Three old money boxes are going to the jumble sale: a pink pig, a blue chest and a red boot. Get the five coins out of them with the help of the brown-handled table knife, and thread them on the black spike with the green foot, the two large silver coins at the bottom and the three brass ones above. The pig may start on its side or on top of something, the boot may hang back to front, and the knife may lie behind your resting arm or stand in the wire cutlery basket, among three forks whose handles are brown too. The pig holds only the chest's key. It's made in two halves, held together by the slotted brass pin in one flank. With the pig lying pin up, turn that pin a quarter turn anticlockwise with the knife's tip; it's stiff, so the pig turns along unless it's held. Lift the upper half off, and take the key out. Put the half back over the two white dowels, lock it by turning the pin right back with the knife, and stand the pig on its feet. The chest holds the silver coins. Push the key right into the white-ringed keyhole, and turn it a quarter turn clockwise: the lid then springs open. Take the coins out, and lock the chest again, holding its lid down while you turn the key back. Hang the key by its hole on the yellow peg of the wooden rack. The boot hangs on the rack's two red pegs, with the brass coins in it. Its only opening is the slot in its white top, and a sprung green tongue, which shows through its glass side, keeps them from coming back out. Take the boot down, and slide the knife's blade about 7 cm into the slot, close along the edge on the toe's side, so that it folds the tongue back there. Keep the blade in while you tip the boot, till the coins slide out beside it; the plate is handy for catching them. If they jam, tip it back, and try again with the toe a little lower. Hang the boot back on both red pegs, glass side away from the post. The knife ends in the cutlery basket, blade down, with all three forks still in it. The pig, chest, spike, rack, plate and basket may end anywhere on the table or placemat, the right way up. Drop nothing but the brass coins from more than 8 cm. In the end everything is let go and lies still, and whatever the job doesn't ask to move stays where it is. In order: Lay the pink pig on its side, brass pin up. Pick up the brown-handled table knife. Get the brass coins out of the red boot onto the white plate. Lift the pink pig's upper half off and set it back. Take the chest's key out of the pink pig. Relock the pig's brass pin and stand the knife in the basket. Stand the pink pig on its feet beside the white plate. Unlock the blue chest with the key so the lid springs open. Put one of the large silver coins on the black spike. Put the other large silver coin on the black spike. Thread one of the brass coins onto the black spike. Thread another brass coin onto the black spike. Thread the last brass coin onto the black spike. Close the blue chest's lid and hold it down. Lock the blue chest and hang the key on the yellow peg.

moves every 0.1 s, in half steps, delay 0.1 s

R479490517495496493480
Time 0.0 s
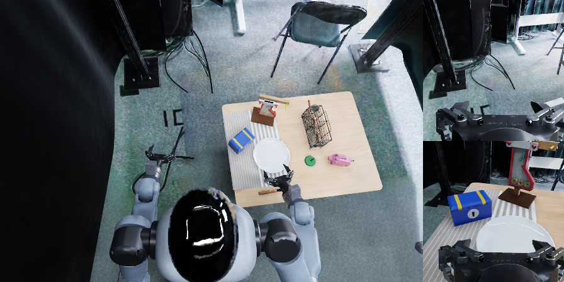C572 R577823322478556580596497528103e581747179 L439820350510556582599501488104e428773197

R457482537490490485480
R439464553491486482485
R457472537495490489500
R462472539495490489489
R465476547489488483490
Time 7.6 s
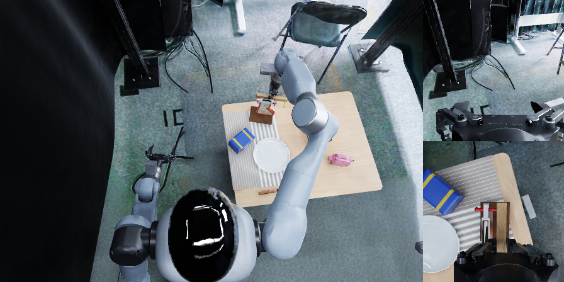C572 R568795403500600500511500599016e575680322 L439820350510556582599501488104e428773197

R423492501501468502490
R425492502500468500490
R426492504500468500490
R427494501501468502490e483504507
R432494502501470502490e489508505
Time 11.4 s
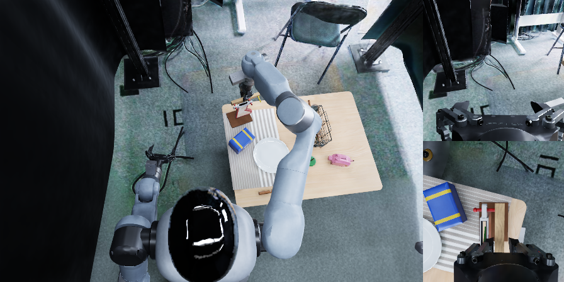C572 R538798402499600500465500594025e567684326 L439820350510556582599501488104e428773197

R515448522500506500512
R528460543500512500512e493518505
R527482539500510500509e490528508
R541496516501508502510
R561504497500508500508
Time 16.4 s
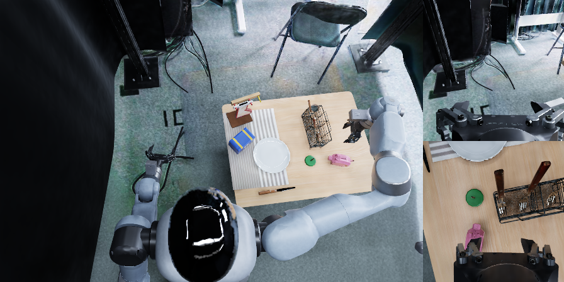C572 R659796352499600501509499600069e626686276 L439820350510556582599501488104e428773197

R536530462
R524536464498504501500
R522550463500504500500
R528560448497506499500
R520542459
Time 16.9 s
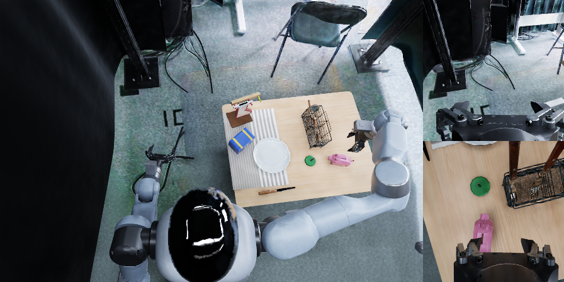C572 R667806344499600501514499599069e627689274 L439820350510556582599501488104e428773197

R514534471
R512534476498502501500
R512534471498504501500e503520492
R510528477e504518490
R508524482
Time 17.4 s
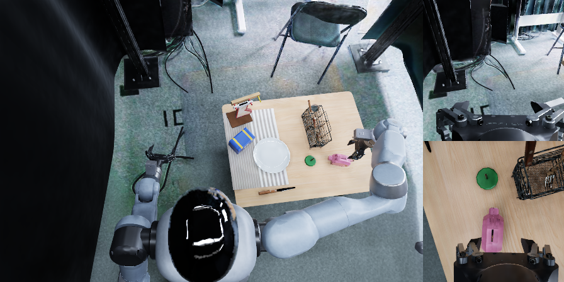C572 R670814338499600501516499599069e628693273 L439820350510556582599501488104e428773197

R506520483497502499500
R505516485
R506516487
R505516485
R505516485
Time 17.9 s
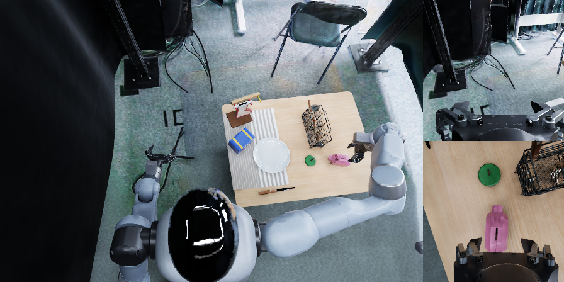C572 R672818335499600501518499598069e628695272 L439820350510556582599501488104e428773197

R502512488498502501500
R503508490
R502506495
R498504496
R498504496
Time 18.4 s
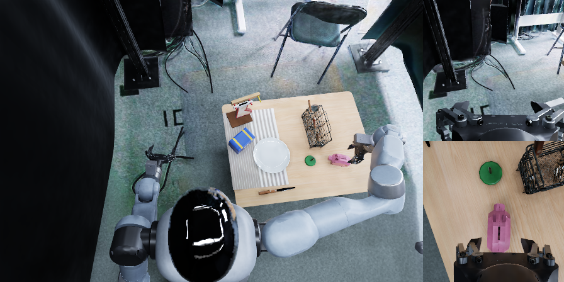C572 R672819334499600501519500598069e628695272 L439820350510556582599501488104e428773197

R498504496
R500504496
R500504496
R500504496
R498504496
R498504496
hold
R498502496
R498502496
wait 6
R502526499501500497500
R501546497501502497500
R501552493499504498500
R505540496
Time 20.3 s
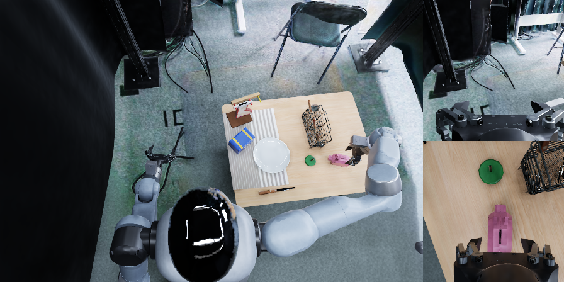C572 R672826333500600501520499598069e627698275 L439820350510556582599501488104e428773197

R506520498
R503516501
R502518506
R499520503
R501516502
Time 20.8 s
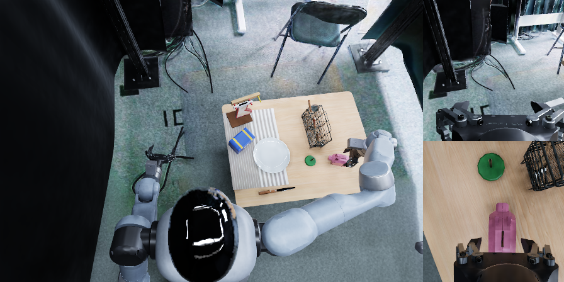C572 R672831333501600500520499598069e626701278 L439820350510556582599501488104e428773197

R501516502
R500516504
R500514504
R502510504
R502506504499500498460
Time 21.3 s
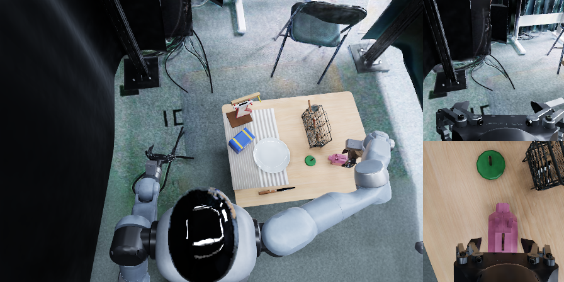C572 R672835333501600500520500598069e624704280 L439820350510556582599501488104e428773197

R500502504499500498460
R499500503500500500460
R500500500500500500460
R501500502500500500460
R501500502500500500460
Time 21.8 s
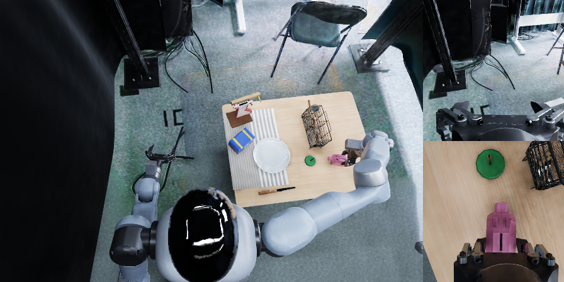C572 R673836333501600500520500598050e624704280 L439820350510556582599501488104e428773197

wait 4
R500470500
R500442500
R491438482506508519490
R476454458509512539490
R467476436509520550490
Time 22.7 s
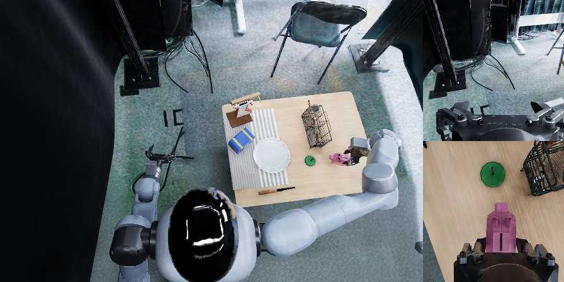C572 R669826331491600502522500597050e627700275 L439820350510556582599501488104e428773197

R457490431507524555490
R420500442505526554490
R402500451501528551490e512532454
R373498463501532556490e512520445
R365500470498532555490
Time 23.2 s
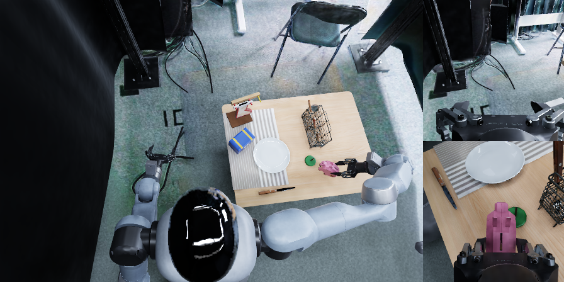C572 R649824318446583515542511590050e629708266 L439820350510556582599501488104e428773197

R360498475495534552490
R356498481492536551490
R353498484490536549490
R352498486487536548490
R353496488485540547490e505498464
